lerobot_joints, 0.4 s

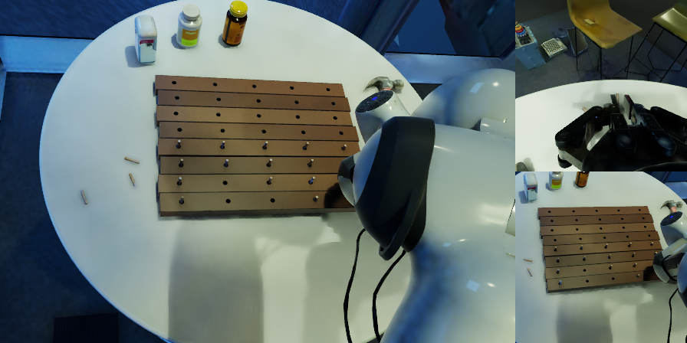R joints -13 43 -12 -109 -50 127 -40, 451 -379 23, -41 -60 -68, -83 56 1, 18. Camera 105 192 850, 48 -22 -85, -6 -98 21
{"j1.pos": -13.3, "j2.pos": 43.1, "j3.pos": -12.5, "j4.pos": -108.7, "j5.pos": -49.7, "j6.pos": 126.5, "j7.pos": -40.5, "grip.pos": 20}

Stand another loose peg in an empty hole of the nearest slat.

{"j1.pos": -14.2, "j2.pos": 43.3, "j3.pos": -12.2, "j4.pos": -109.4, "j5.pos": -49.7, "j6.pos": 129.1, "j7.pos": -40.5, "grip.pos": 20}
